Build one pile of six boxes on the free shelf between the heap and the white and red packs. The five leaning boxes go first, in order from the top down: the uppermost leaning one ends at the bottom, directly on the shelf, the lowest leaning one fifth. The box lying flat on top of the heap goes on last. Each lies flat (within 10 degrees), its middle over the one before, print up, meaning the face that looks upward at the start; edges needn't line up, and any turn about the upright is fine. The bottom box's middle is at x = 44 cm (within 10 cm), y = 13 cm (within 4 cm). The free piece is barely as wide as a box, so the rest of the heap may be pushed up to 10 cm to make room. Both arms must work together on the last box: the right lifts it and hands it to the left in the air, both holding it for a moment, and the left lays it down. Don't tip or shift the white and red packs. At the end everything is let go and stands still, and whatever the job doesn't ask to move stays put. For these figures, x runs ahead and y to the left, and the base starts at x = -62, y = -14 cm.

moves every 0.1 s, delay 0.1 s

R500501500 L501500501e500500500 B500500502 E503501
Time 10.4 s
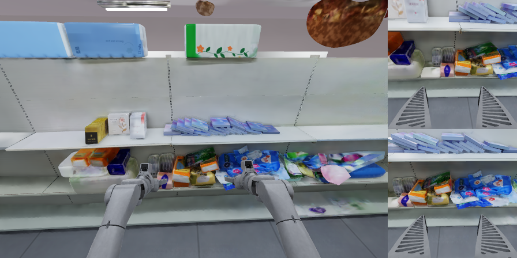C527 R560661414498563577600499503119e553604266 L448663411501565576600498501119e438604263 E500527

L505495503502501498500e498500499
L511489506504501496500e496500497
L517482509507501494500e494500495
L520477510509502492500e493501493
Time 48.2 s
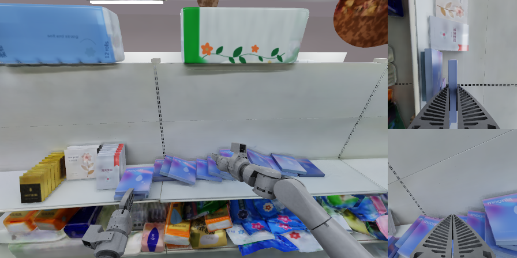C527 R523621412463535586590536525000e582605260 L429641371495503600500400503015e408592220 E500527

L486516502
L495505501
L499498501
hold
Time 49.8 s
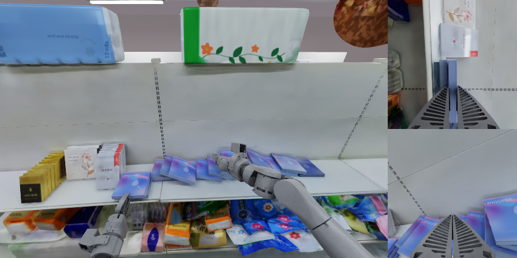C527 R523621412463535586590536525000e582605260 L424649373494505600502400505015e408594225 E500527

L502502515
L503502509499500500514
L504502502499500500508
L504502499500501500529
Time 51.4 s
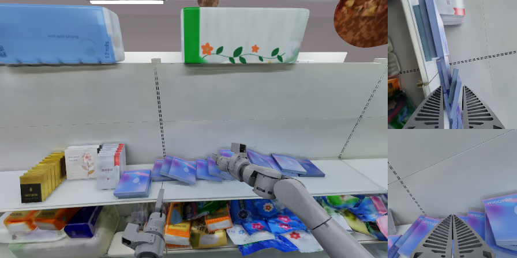C527 R523621412463535586590536525000e582605260 L466646373501506600522403505043e424603229 E500527

L546502529500503514500
L531502532500501508500
L518502533
L508501521
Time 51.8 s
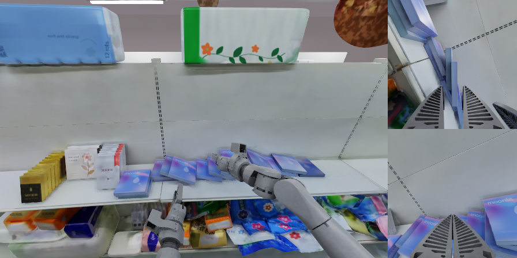C527 R523621412463535586590536525000e582605260 L481648384504507600538408505043e432607242 E500527

L505499507
L504501500
L504502499
L504502499
L503502498
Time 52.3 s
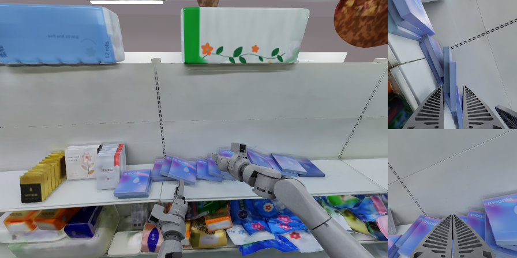C527 R523621412463535586590536525000e582605260 L482647388503506600538408504043e435607246 E500527

L502502499
L501502499
L501502499
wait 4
L501502513
L502502527
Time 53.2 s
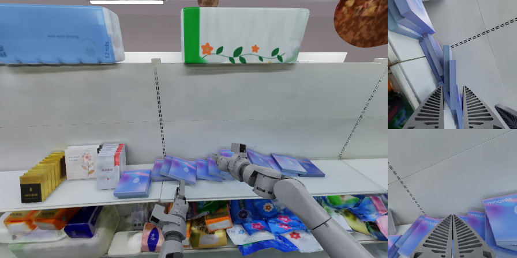C527 R523621412463535586590536525000e582605260 L483648388504507600538408505043e435607247 E500527

L502498537501500499500
L500496538
L500496524501500499479
L499495512501500500479
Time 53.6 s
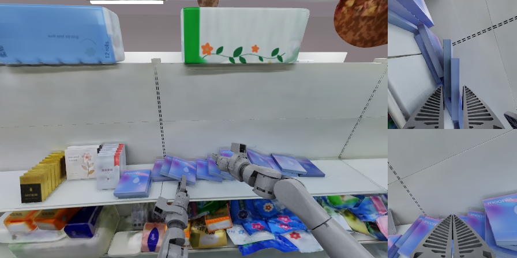C527 R523621412463535586590536525000e582605260 L484649399504507600537407505038e438607255 E500527

L498497504501500500467
L497497503501500500479
L498486497501500499484
L498475490501499499484
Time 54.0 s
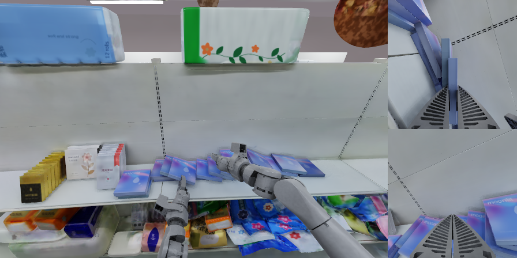C527 R523621412463535586590536525000e582605260 L484648400504507600536407505016e437607256 E500527

L479467482501498493484
L458464477502496486490
L444471472502495485490
L446476468501497486490
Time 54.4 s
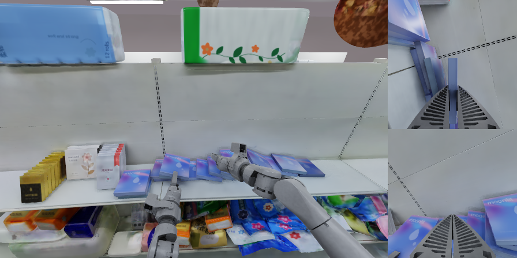C527 R523621412463535586590536525000e582605260 L473636394501505600523403505016e429606245 E500527

L445487465501498488490
L445494462501498491490
L446505462500498493490
L448508465501499494490
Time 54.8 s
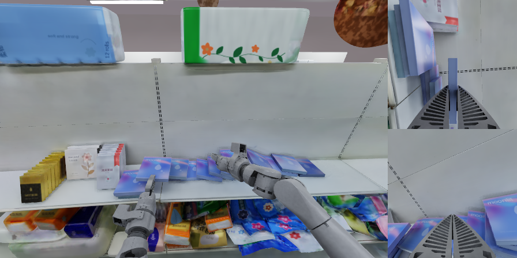C527 R523621412463535586590536525000e582605260 L447631379496503600505400504016e415599227 E500527

L453516475500500496490
L458523485
L465525494
L470524498
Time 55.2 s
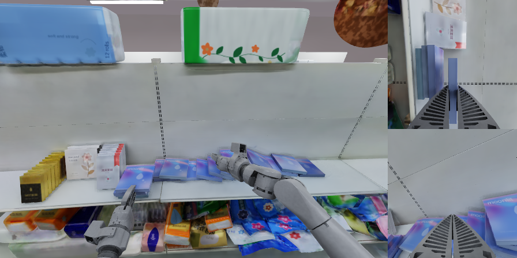C527 R523621412463535586590536525000e582605260 L431638372496504600500400504016e408592220 E500527

L483512500
L493501502
L499496503
L498496503
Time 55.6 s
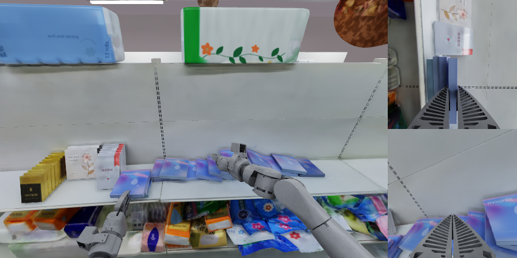C527 R523621412463535586590536525000e582605260 L426644371496504600501400504016e406591221 E500527

L498496502
L499498501
hold
hold
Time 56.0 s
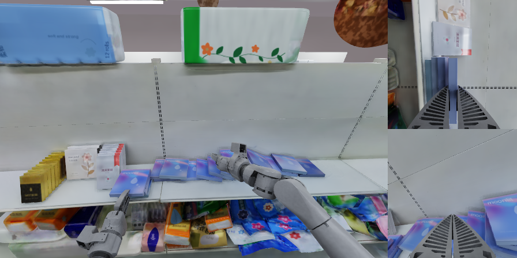C527 R523621412463535586590536525000e582605260 L425643372496504600501400504016e406592221 E500527

hold
L502504505499499500490
L504509510498498500490
L503508516
L500504519
L499501513500499500514
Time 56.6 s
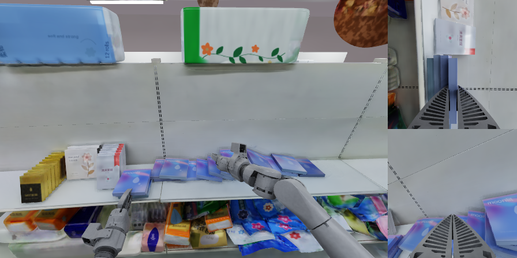C527 R523621412463535586590536525000e582605260 L426645376495505600500400505016e408594224 E500527

L501501505500500500507
L501501500500500500528
L501502499499500500523
L502502486499500500514
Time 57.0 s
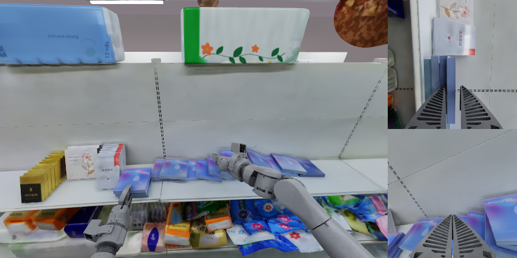C527 R523621412463535586590536525000e582605260 L426645379494505600500400505037e408595226 E500527

L502502474
L513503469
L526503472
L547504489500501500500
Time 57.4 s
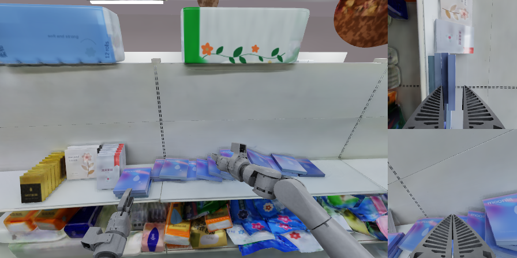C527 R523621412463535586590536525000e582605260 L430645370495505600500400505044e410594221 E500527

L558504505500502501500
L560505524500504501500
L556505535501506501500
L549505542502506501500
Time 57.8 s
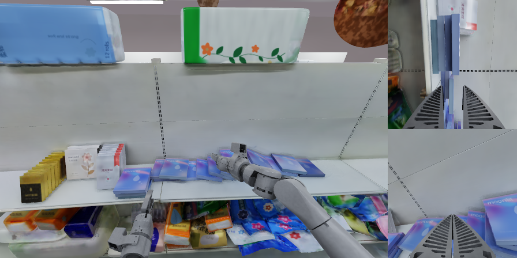C527 R523621412463535586590536525000e582605260 L454647374500505600501400505044e419600226 E500527

L546505544501506501500
L533504542501504500500
L521503539
L511502522
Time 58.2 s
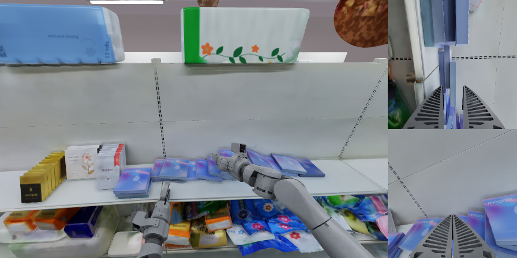C527 R523621412463535586590536525000e582605260 L468650389506504600503400504044e426605241 E500527

L506499508
L503501501
L502502500
L502502499
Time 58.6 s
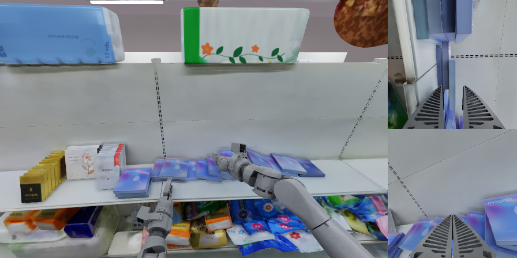C527 R523621412463535586590536525000e582605260 L470650393506503600503400503044e428606245 E500527

L502502499
L502502499
hold
hold
hold
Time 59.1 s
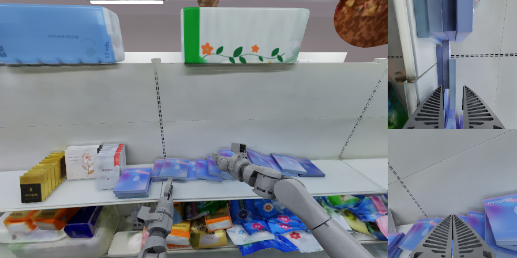C527 R523621412463535586590536525000e582605261 L470650393507503600502400503044e427606245 E500527

hold
R480505505501498496500 L488500493
R461510509503497492500 L476498487
R442510516505495489500 L459496479
R434510521506494487500 L452496474
R429509523506493487500 L450497471
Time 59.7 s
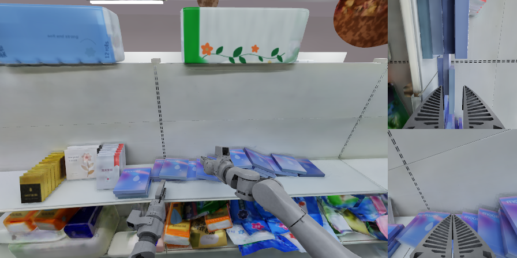C527 R502629415462537585592520533000e573604268 L457649386506503600502400503044e419602237 E500527

R429507524506493487500 L451497471
R436512522505495489500 L459498475
R442516521505496491500 L467499479
R458523517503498496500 L482499488
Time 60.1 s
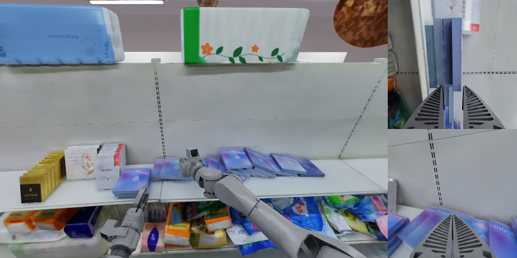C527 R479636421462538584592504540000e560602278 L442648378506503600502400503044e410596229 E500527

R471525513 L494499495
R485524507 L499498499
R492520503 L498498501
R497515500 L498497501
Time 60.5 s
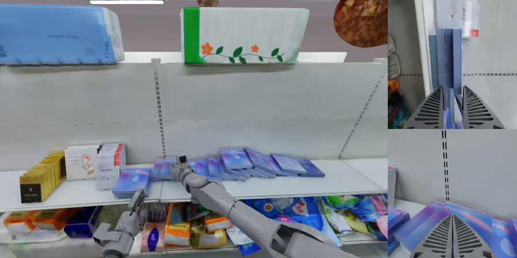C527 R470647425462537585591501541000e550599282 L439648375507504600502400504044e408594227 E500527

R498518496 L498498501
R499516486
R500515478498499498500
R501517470497499498500
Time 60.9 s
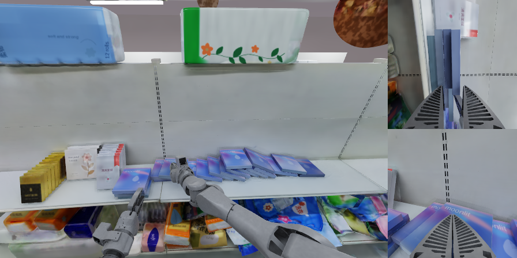C527 R469647424461534586591502541000e549599281 L439647376507503600502400503044e408594227 E500527

R502517468497499498500
R501505477497499498500
R501493487497499498500
R507480495
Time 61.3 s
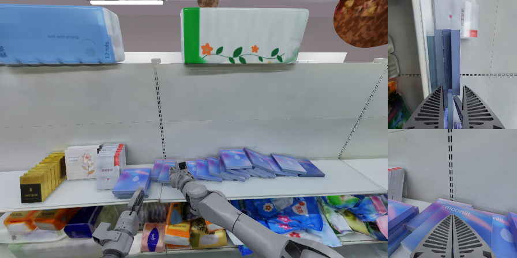C527 R469646416461536585591501541000e554603275 L439647376507503600502400503044e408594227 E500527

R514467500
R534469499 L515501501
R550474498 L530502502
R559479497 L549500505
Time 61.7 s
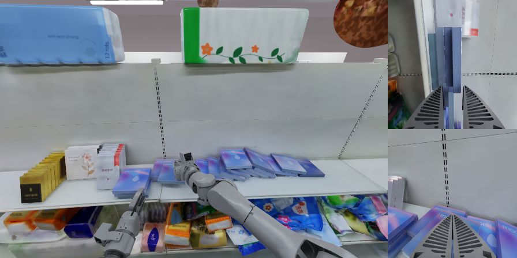C527 R478634416461536585591502541000e562603275 L442648375507504600502400504044e410596227 E500527

R558479496 L556498507500499501500
R550483496 L555499514
R541487496 L548501520
R522495496 L532501528
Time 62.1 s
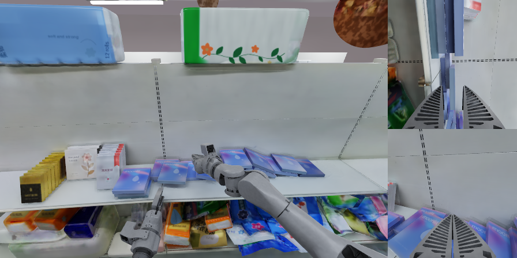C527 R499624415461536585591502541000e576603272 L464649378507505600503400505044e420602231 E500527

R507501497 L519502533
R499503498 L508500523
R499502499 L505497510
R499501499 L503498502
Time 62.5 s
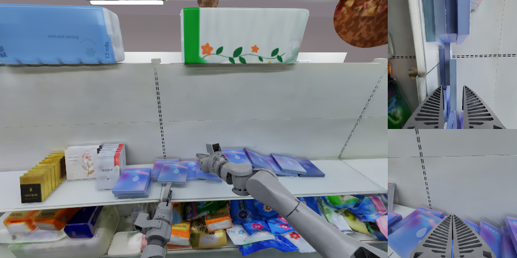C527 R503623415461537585591501541000e580602271 L470650387506504600502400504044e427606240 E500527

L503499501
L503499501
L503499501
L502499502
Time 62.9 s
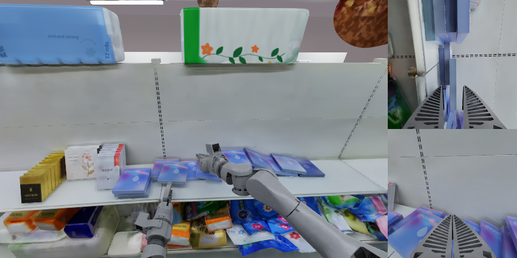C527 R503623414461537584591501542000e580602271 L470650387506504600503400504044e427606240 E500527

hold
hold
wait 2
L500502512
L499502523
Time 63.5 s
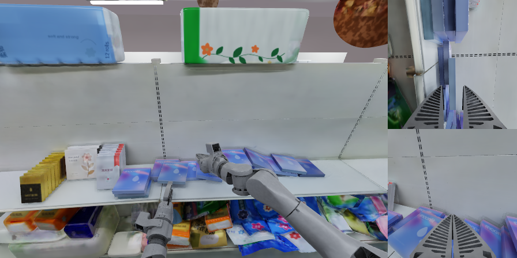C527 R503623414461537584591501542000e580602271 L470650388506504600503400504044e428606241 E500527

L500501530
L500502531
L500501520500500498478
L499499509500500498478
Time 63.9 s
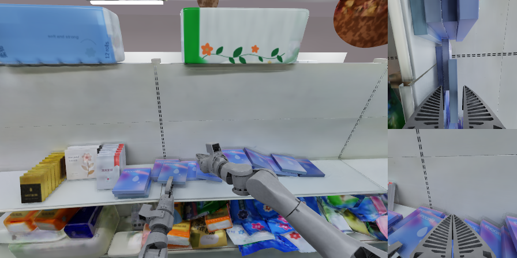C527 R503623414461537584591501542000e580602271 L470651398506504600504400504039e429606249 E500527

L500500502500500499467
L499500502500500499480
L495487494500500499484
L492474487500499499484
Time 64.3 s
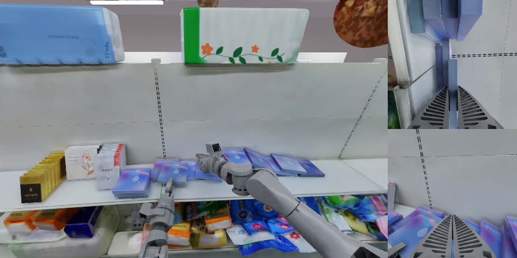C527 R503623414461537584591501542000e580602271 L470650398506504600503400504016e429606248 E500527

L472466475501496499484
L452464467501493500490
L441475459500494500490
L441486455500495500490
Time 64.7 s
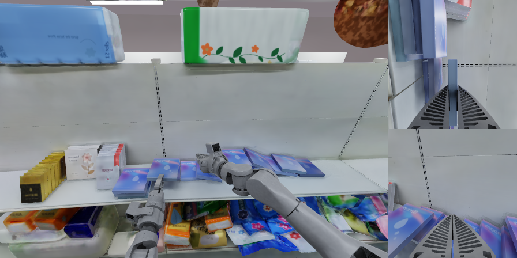C527 R503623414461537584591501542000e580602271 L457637389500503600501400503016e421603236 E500527

L441498454499497500490
L443503455499498500490
L453511471
L463518487
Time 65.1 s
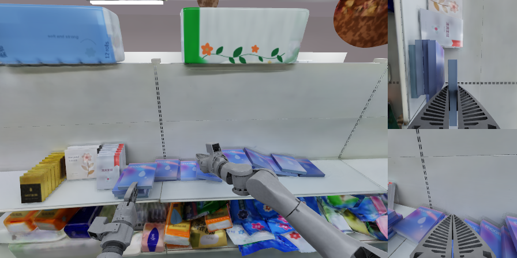C527 R503623414461537584591501542000e580602271 L431635372494503600501400503016e410593220 E500527

L480513496
L494505498
hold
hold
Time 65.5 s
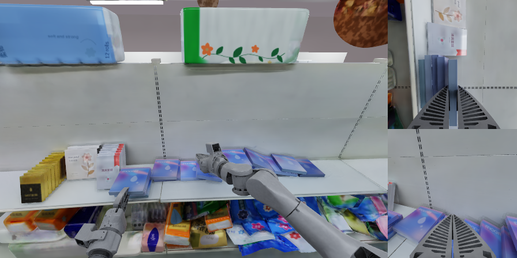C527 R503623414461537584591501542000e580602271 L426638371495503600501400503016e407591218 E500527

hold
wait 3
R519501506500501500500 L500504504
R538501511500503500500 L500508508500498500490
R557501516500505500500 L501507512
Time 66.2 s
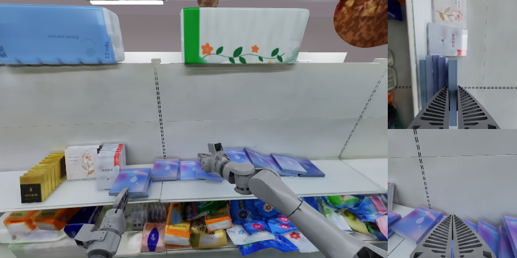C527 R508623416462537585591501541000e582602271 L426639371495503600501400504016e407591219 E500527

R564502516500505500500 L500503515
R569502518500506499500 L499500517
R569503518500506499500 L500500518
R569502518500505500500 L501500512500500501514
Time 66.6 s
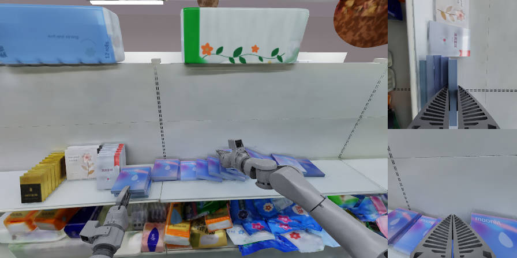C527 R533623423468537587594501534000e590599270 L425641377493503600501400503016e408594223 E500527

R570502518500505500500 L503500505500500501507
R557512519500505500500 L503501501500500500528
R544521520500505500500 L502501501499500500522
R517527517 L501501497499500500514
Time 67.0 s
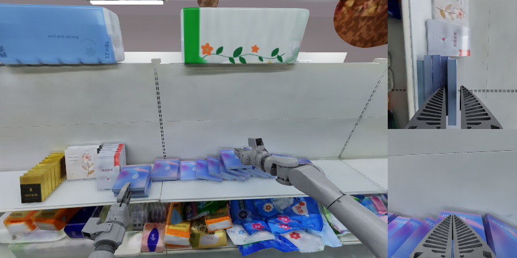C527 R558626430474537589596502527000e596596271 L425641378493503600501400503037e409594224 E500527

R493530512 L501500493
R488526507 L500501489
R495520505 L498500489
R498513502 L498501489
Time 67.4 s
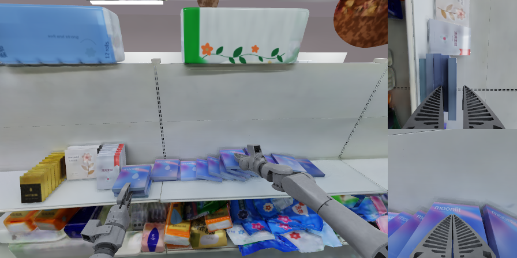C527 R559637434476537590597502525000e591598273 L426641376494504600500400504044e408594222 E500527

R497512498 L499501489
R498509491 L499500489
R499509486 L499500489
R500510481 L499500489
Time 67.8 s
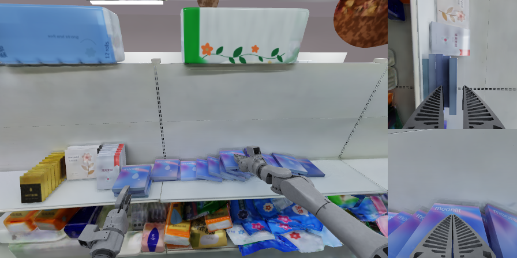C527 R558638433476535590597502525000e591598272 L426641372494504600500400504044e408592219 E500527

R500510479 L500500488
R500510478 L504498488
R500510478 L507497489
R500511477 L512497491
